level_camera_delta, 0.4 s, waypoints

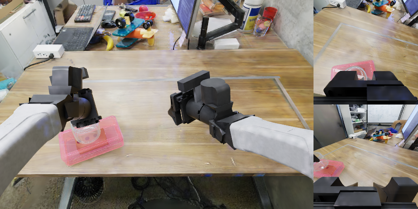R 59 506 447, -54 38 75, 82 4 57, 49. L -201 498 397, -3 73 68, 96 -16 22, 8. Camera 631, -1 73 68, 100 1 0

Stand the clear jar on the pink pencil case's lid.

R500500500500500500501 L499506505499500500492
